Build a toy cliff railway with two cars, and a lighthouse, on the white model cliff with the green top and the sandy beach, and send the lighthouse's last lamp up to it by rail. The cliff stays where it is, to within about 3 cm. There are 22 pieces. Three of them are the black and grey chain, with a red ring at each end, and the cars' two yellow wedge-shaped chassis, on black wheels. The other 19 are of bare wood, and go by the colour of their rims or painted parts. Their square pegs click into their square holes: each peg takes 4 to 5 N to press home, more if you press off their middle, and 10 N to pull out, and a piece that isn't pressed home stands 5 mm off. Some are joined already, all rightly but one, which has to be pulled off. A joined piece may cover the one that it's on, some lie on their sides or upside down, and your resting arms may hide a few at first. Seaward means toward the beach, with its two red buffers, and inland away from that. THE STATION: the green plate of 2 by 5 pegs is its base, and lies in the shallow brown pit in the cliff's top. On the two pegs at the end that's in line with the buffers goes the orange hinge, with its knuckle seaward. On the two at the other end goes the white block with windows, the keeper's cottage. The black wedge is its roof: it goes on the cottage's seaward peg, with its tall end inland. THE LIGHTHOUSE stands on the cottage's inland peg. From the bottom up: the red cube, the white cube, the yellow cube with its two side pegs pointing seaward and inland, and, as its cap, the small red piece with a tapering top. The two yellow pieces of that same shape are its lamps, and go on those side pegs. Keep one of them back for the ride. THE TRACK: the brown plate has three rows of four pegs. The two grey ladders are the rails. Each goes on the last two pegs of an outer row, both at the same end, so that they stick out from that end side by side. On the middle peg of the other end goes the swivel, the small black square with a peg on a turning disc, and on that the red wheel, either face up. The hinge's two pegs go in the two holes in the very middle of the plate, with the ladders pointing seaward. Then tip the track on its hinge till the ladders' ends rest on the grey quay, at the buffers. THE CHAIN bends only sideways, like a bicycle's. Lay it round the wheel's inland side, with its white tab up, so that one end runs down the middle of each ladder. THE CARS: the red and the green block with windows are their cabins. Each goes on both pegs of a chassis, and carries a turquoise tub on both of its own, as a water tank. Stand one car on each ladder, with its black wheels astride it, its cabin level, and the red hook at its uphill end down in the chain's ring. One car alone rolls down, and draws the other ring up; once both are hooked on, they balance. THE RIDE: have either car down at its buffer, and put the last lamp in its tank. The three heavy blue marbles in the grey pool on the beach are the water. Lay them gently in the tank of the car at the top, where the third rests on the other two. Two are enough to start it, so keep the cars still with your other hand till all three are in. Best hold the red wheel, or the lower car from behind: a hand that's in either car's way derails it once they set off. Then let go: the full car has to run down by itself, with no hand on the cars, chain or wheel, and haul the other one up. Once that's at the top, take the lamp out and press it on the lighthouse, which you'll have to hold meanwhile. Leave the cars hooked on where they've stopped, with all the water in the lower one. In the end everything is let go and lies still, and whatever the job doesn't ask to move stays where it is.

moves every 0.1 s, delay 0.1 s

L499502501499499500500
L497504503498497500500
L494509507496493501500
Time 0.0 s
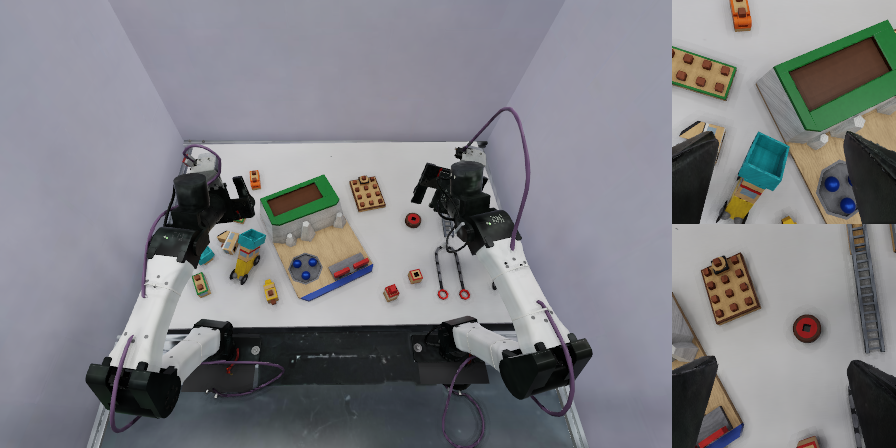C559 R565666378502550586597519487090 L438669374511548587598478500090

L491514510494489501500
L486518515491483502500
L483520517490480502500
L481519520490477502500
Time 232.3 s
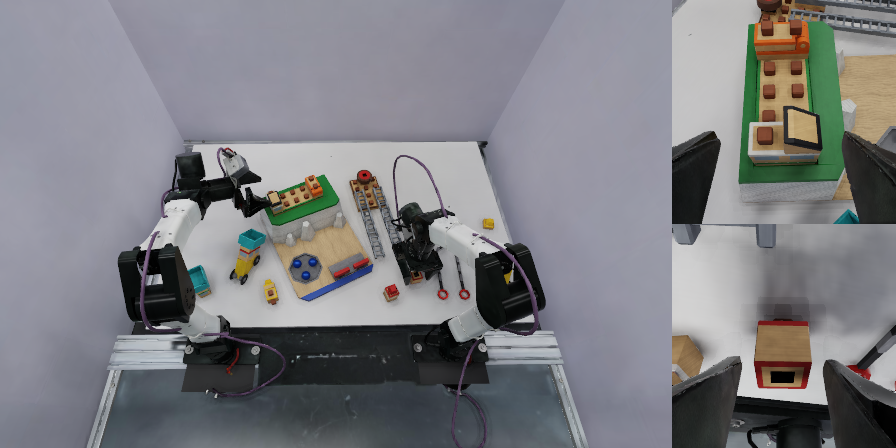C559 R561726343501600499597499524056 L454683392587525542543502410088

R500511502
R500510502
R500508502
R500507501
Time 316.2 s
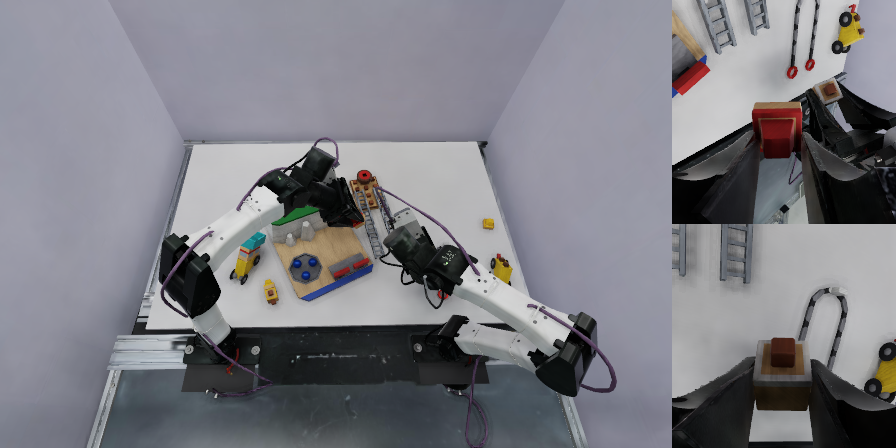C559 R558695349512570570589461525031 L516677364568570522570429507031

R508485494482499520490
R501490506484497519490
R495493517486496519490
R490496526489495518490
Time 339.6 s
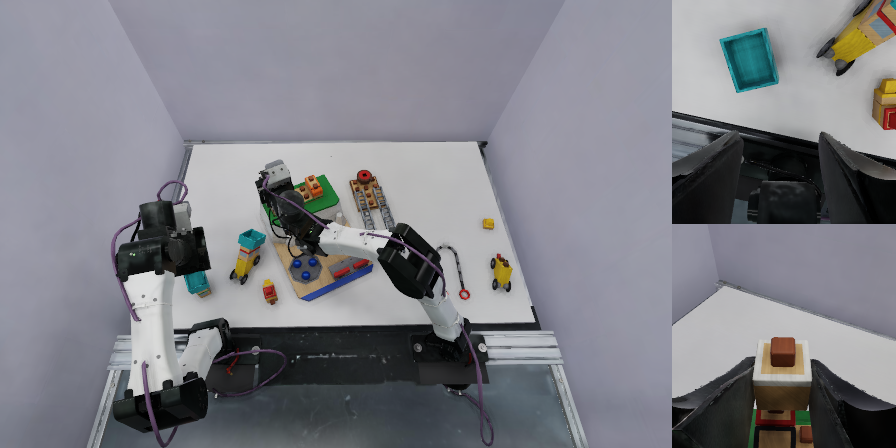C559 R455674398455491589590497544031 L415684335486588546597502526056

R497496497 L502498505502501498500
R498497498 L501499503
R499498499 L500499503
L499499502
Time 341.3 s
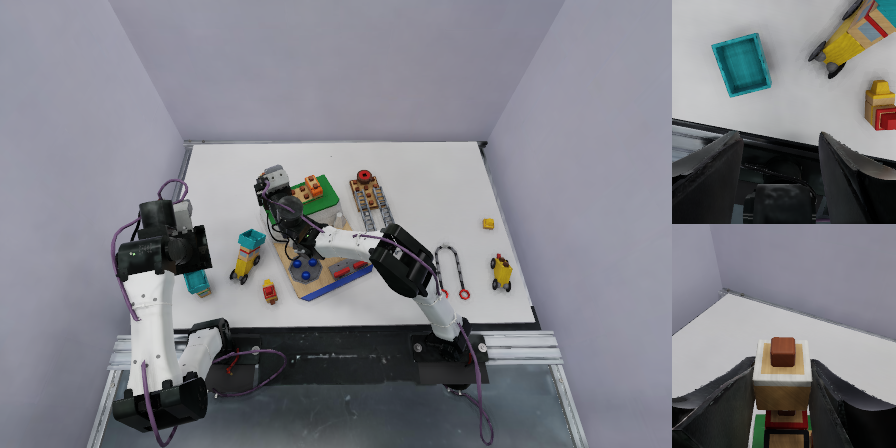C559 R453677398456487589590499544031 L416684337488587547597500525056

R503509503
R503510503
R504509503
R504508502
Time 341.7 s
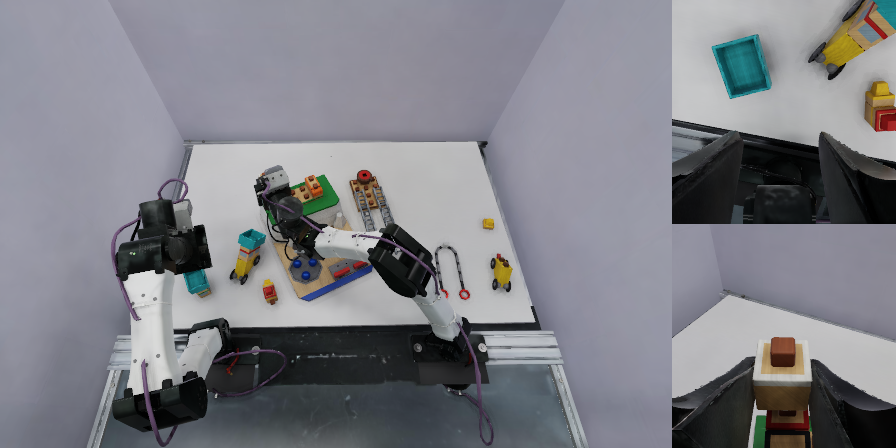C559 R453677398456486589590500544031 L416684337488587547597500525056

R504508502
R504508502
R504508502
R504508502
R504509502
R504508502
R503509501
R502508500
R502508500
R502508500
R503508501
R503508501
R502508501
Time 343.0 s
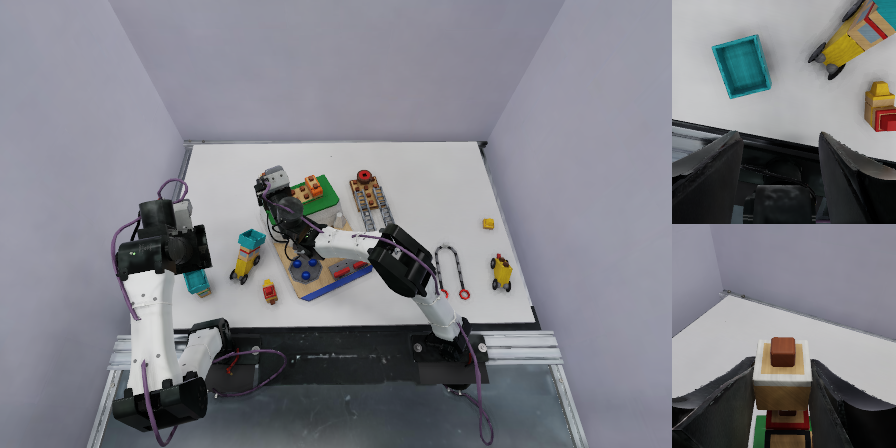C559 R453677398456486589590500544031 L416684337488587547597500525056

R501506500
R501506500
R501505500
R502506500
R501505500
R501504500
R501503500
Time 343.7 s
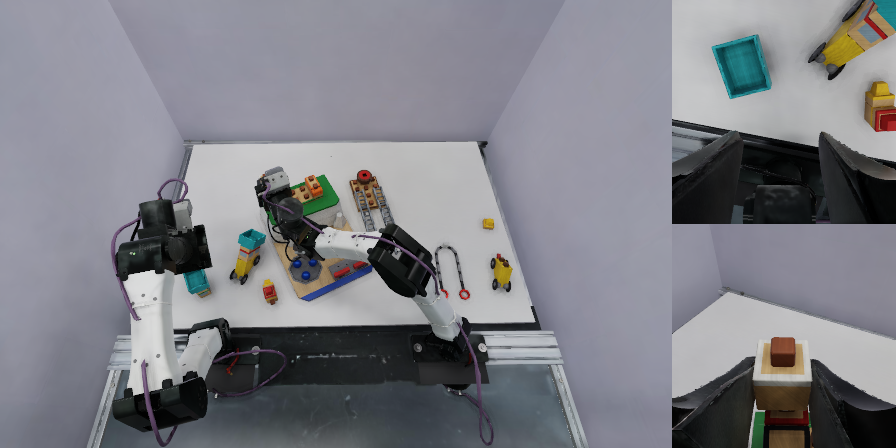C559 R453678398456487589590499544031 L416684337488587547597499525056

R501503501
R503503502500501500490
R505503503
R505503503
R504504503
R503502503
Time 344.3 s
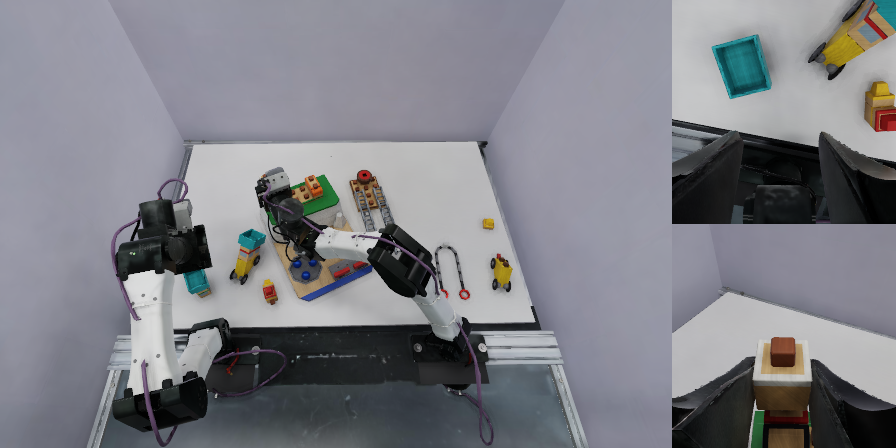C559 R453678398456486589590499544031 L416684337488587547597499525056

R502501503
R503502503
R503502503
R502502503
R502502503
R502502503
R503501503
R503501503
R503500503
R503500503
R503500503
R503500503
R503500503
R503500502
R502500502
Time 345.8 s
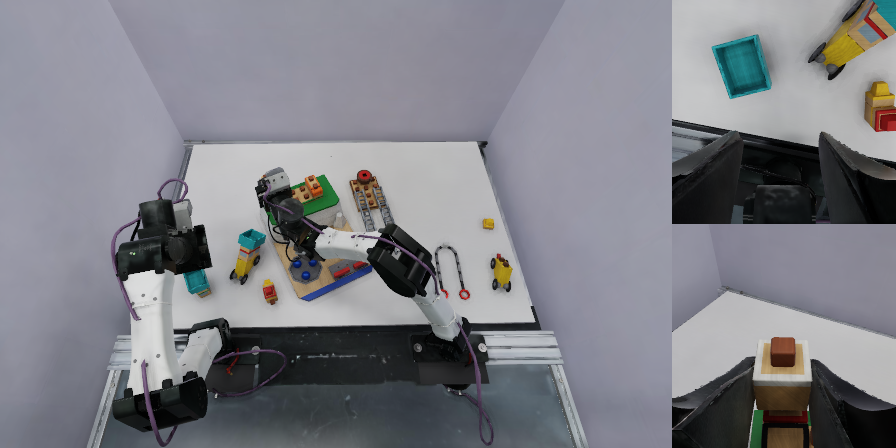C559 R453679398456487589590499544031 L416684337488587547597499525056

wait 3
R500501500
R500502500
R499505500
R499507500499500499490
R498510501
R498512501499500498490
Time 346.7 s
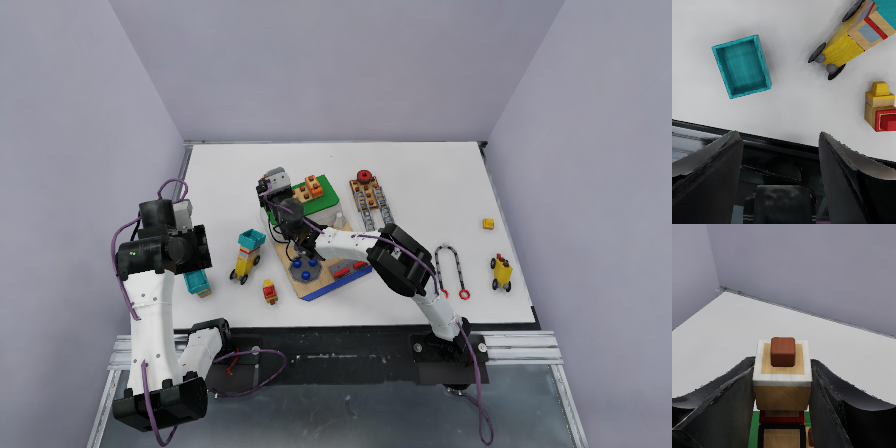C559 R454679399457487589590499543031 L416684337488587547597500525056

R498511501
R499510500
R498508500499500498490
R499506500
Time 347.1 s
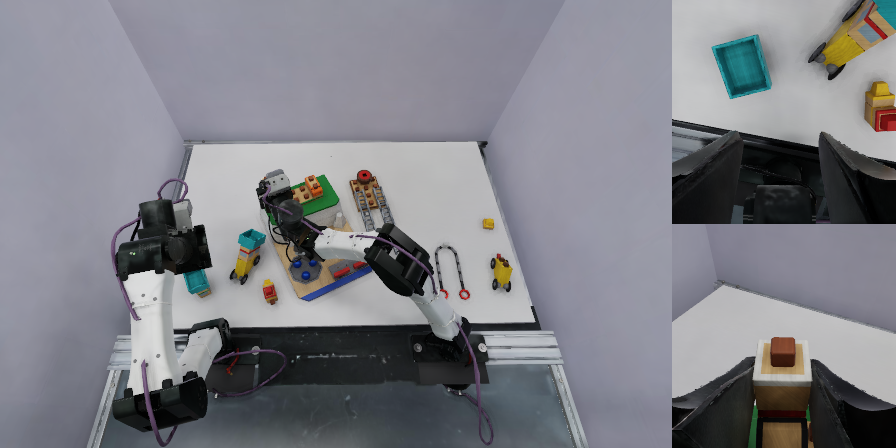C559 R453682399457488589590499543031 L416684337488587547597500525056

R498507499
R498508500
R498508500
R498509500
R498509500
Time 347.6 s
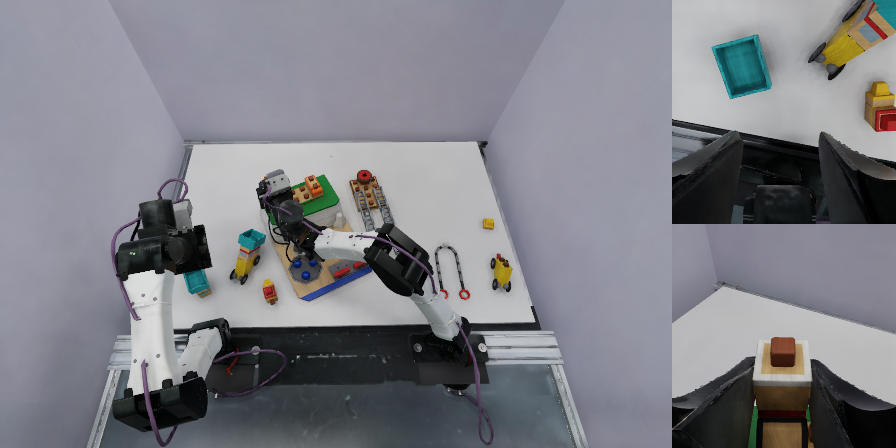C559 R453682399457487589590499543031 L416684337488587547597500525056

R498509499498499497490
R498509499498499497490
R498509499498499497490
R498509499498499497490
R498509499498499497490
R499509500498500497490
R499509500498500497490
R499509500498500497490
R499508500498500497490
R499509500498500497490
R499509500498500497490
R499509499498500497490
R499509499498500497490
R498509500498499497490
R498509500498499497490
R498509499498499497490
R499509500498500497490
R499509500498500497490
R499509500498500497490
R499509500498500497490
R499509500498500497490
R499508500498500497490
R499508500498500497490
R499508500
R499510499498500497490
R499513499498500496490
R500521499496500494490
R500529498495500492490
R501536498494500490490
R502542498493500488490
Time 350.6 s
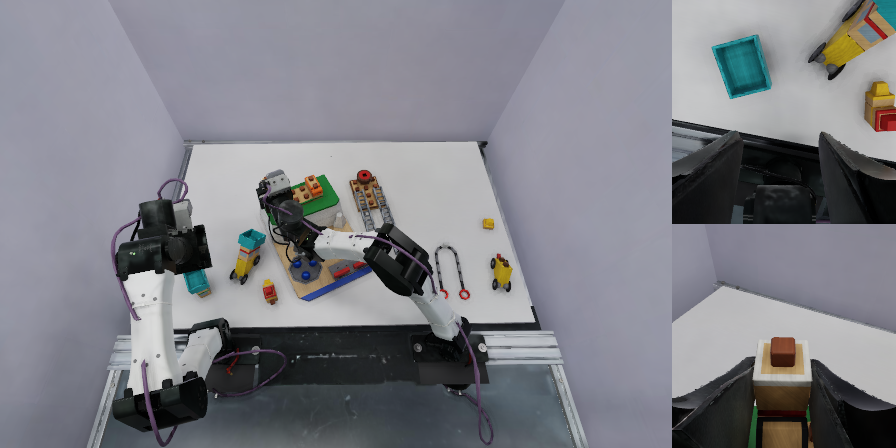C559 R453682399457488589590499543031 L416684337488587547597500525056

R502545498493500488490
R502547497492500487490
R502549497492500487490
R503550497492501486490
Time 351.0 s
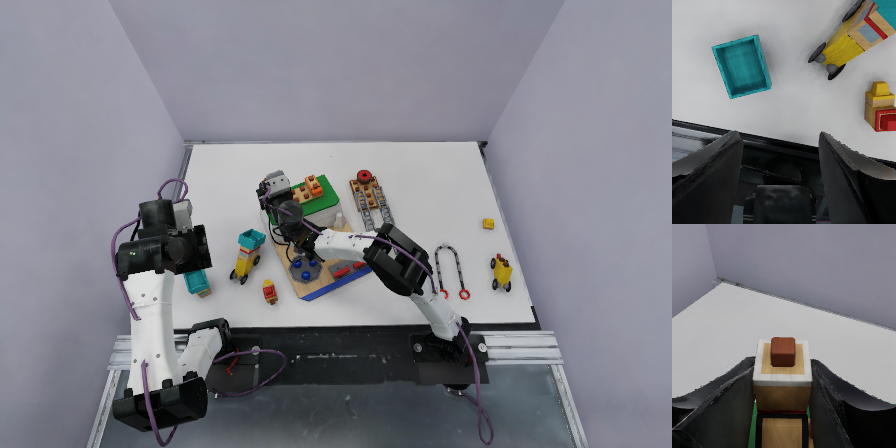C559 R453683399457488589590498543031 L416684337488587547597500525056

R503553497492501486490
R503555497491501485490
R504557497491501484490
R504560497490501484490
R504560497490501484490
R504560497490501484490
R504560497491501483490
R504560497491501483490
R504560497491501483490
R504560497491501483490
R504560497491501483490
R504560497491501483490
R503541498494500489490
R502522498496500494490
R501504499499500499490
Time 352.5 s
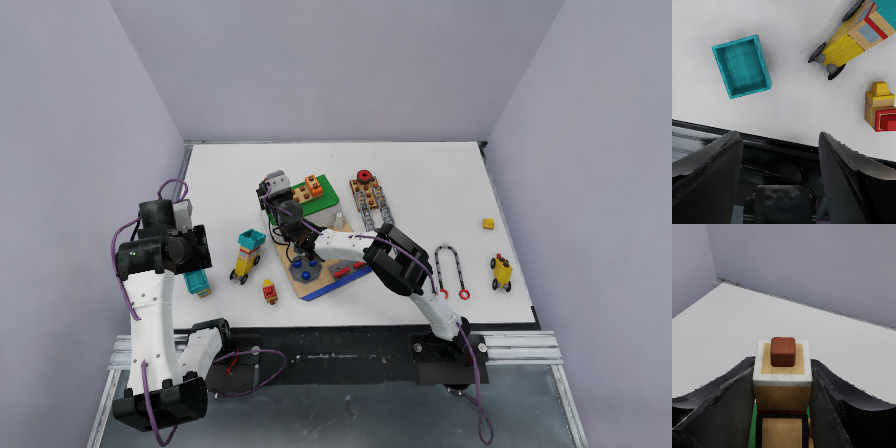C559 R453683399457488589590499543031 L416684337488587547597500525056

R500486500502500504490
R500488500502500503526
R500489500502500503526
R499489500502500503522
